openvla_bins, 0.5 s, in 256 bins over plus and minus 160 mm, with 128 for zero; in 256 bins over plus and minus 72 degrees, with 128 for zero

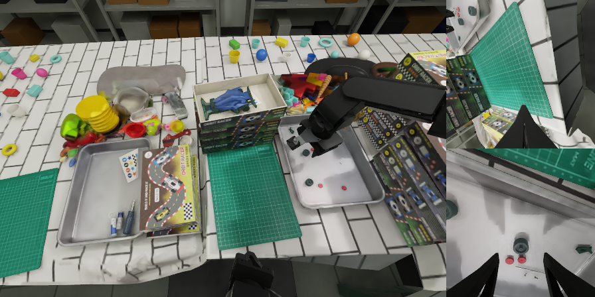R 263 -2 605, 1 50 86, -42 -78 46, 52. L 59 230 424, 19 -18 97, -20 95 22, 0. Base. Camera 567, -1 -50 -86

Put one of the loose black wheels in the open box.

128 129 133 129 128 128 132 128 128 128 128 128 128 0 128 128 128
